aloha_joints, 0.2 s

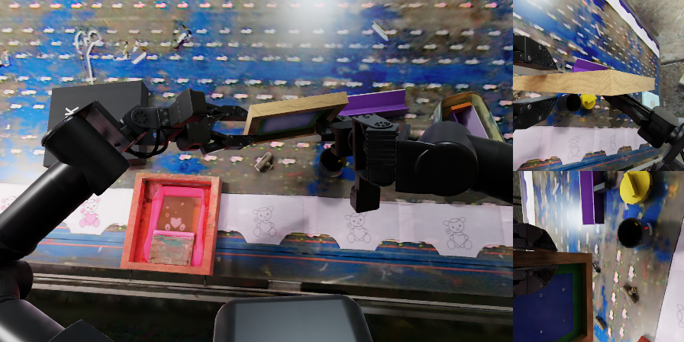R joints -97 -54 98 -121 47 -19 55, 494 -86 254, 58 26 -77, -22 96 16, 20. L joints -53 63 -48 -121 46 38 -39, 468 86 282, 26 -75 -61, -97 -21 -15, 38. Camera 153 -3 1015, 28 9 -95, 4 -100 -8
[-0.930, 1.107, -0.844, -2.106, 0.800, 0.669, -0.673, 0.37, -1.686, -0.945, 1.713, -2.107, 0.814, -0.328, 0.959, 0.20]

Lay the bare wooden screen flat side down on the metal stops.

[-0.927, 1.110, -0.845, -2.107, 0.799, 0.667, -0.671, 0.38, -1.687, -0.947, 1.712, -2.108, 0.816, -0.326, 0.957, 0.00]
